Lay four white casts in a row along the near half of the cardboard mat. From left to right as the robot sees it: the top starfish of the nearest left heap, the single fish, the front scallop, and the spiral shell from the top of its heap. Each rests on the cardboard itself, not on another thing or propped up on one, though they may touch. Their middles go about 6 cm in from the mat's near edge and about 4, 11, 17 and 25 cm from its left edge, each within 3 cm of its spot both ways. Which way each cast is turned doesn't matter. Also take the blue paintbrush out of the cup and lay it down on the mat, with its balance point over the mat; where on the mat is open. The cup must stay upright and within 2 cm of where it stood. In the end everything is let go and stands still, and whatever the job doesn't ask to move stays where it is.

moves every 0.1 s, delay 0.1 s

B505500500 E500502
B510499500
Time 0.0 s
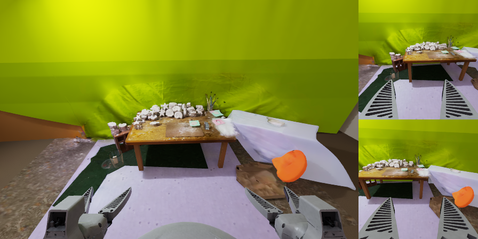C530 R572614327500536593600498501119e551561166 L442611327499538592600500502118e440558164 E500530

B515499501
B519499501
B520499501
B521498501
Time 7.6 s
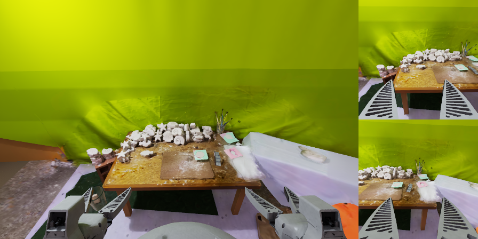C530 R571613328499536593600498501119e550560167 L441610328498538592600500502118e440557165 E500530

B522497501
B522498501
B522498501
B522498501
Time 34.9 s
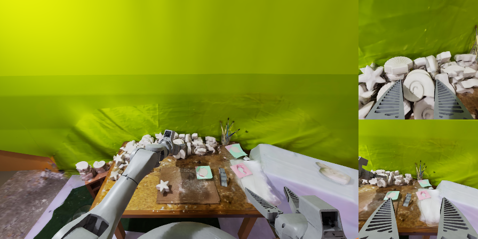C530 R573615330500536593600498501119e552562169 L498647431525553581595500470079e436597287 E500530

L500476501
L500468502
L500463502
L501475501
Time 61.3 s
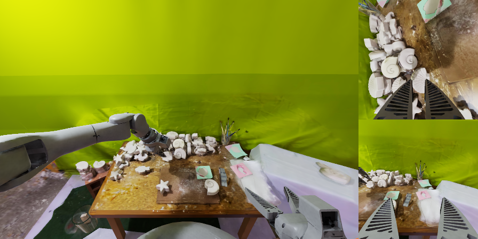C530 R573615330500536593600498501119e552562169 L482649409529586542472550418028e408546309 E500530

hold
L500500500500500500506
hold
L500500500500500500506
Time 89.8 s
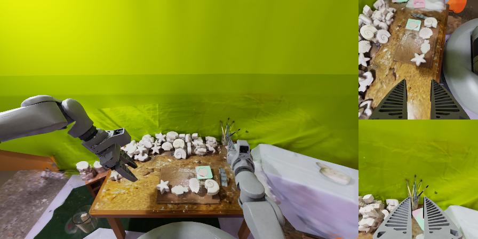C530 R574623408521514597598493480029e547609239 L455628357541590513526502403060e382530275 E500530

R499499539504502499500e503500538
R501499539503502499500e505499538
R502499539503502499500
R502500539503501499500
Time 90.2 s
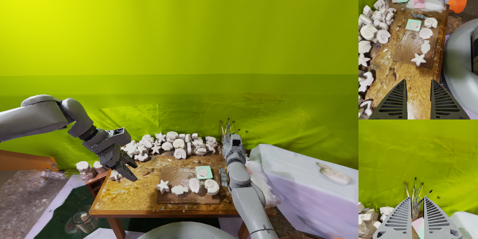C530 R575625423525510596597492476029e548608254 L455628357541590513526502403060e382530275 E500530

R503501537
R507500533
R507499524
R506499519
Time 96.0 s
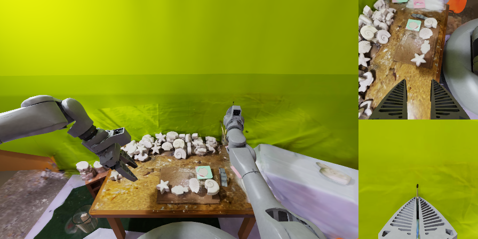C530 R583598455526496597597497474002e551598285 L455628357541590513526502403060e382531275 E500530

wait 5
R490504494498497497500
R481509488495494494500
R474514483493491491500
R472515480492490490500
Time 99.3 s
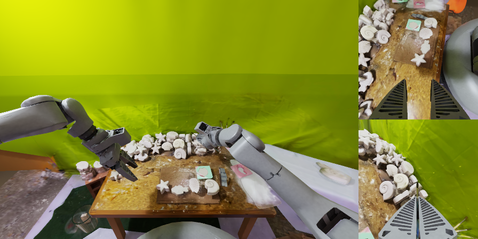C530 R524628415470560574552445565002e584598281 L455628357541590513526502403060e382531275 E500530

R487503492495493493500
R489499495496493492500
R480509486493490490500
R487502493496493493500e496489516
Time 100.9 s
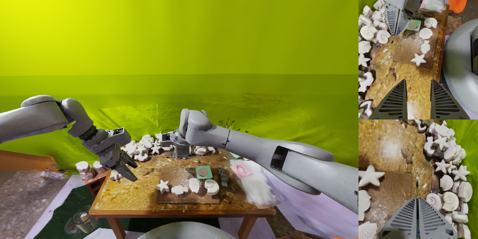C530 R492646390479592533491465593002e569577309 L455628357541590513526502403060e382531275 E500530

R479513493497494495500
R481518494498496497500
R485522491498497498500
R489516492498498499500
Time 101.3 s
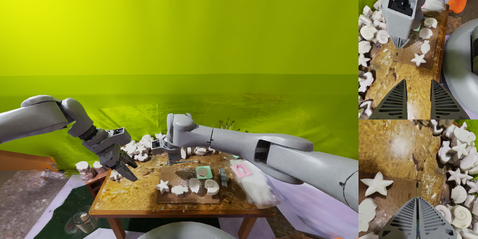C530 R485652388483594529484468593002e562574311 L455628357541590513526502403060e382531275 E500530

R493514494e496497501
R495515495e498498501
R497510500
R497509498
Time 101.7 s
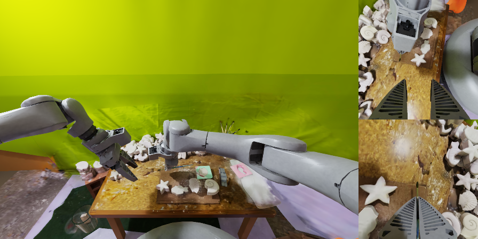C530 R483657387483594529483469593002e560574311 L455628357541590513526502403060e382531275 E500530

R497510496
R497509496
R497508496
R497508497
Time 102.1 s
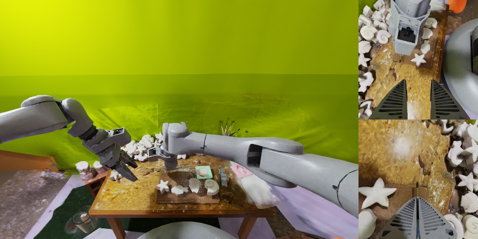C530 R482660386483594529483469593002e559576310 L455628357541590513526502403060e382531275 E500530

R498508497
R498508497
R499505497500499500523
R499503497500499500523
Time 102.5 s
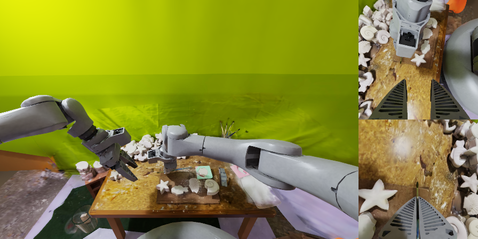C530 R482662386483594528483469593010e558576309 L455628357541590513526502403060e382531275 E500530

R500502498499499500514
R501502500e501496503
hold
hold
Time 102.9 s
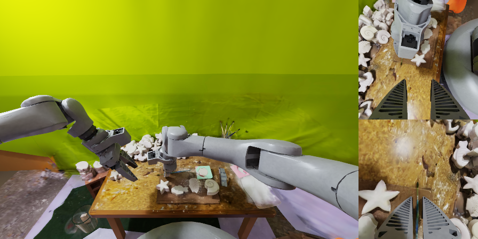C530 R482662385483594528482469593023e558576309 L455628357541590513526502403060e382531275 E500530

hold
hold
hold
hold
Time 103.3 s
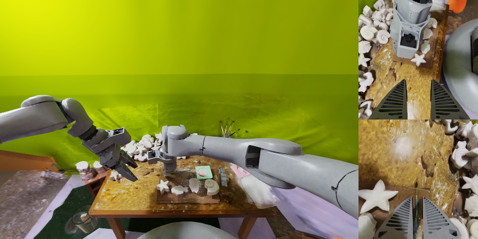C530 R481662385482594528482469594023e558576310 L455628357541590513526502403060e382531275 E500530

hold
hold
hold
R501490498
R502480496
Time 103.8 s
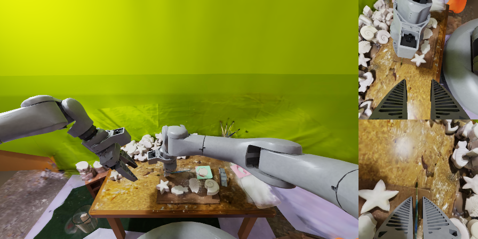C530 R481661385482594528482469593023e559574310 L455628357541590513526502403060e382531275 E500530

R504470495
R505464495
R510460499
R513458503
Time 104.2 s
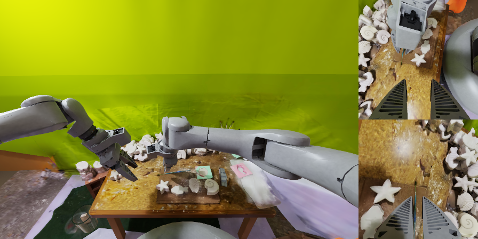C530 R483648383482595527481470593023e564569314 L455628357541590513526502403060e382531275 E500530

R516460507
R516462509e517469513
R511477506e511478509
R506487508
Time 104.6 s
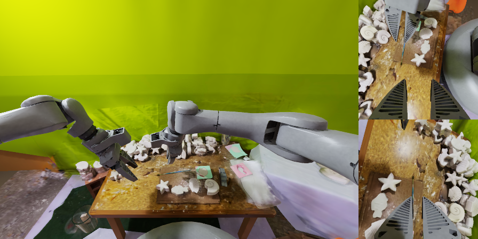C530 R489636385482595527482470594023e569561318 L455628357541590513526502403060e382531275 E500530

R501497502
hold
hold
hold
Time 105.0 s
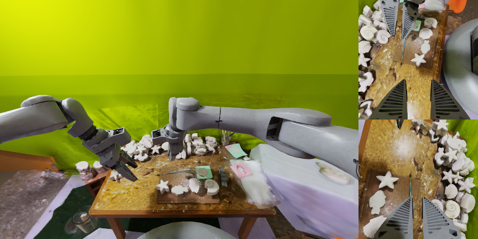C530 R489635385483595527482470594023e570560318 L455628357541590513526502403060e382531275 E500530

hold
hold
hold
hold
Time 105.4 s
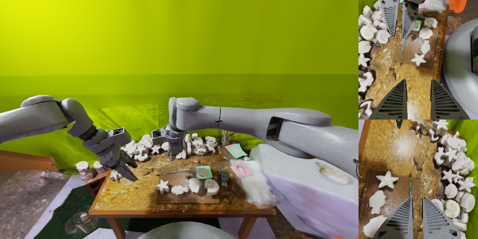C530 R489635385483595527482470594023e570560318 L455628357541590513526502403060e382531275 E500530

hold
hold
hold
hold
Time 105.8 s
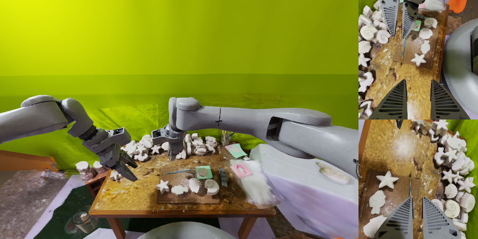C530 R489635385483595527482470594023e570560318 L455628357541590513526502403060e382531275 E500530

hold
hold
hold
hold
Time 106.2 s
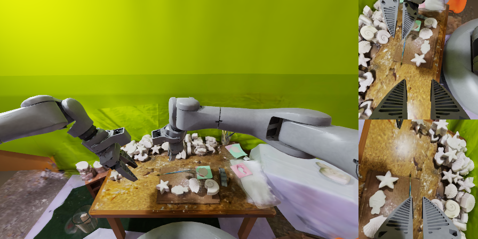C530 R489635385483595527482470594023e570560318 L455628357541590513526502403060e382531275 E500530

done
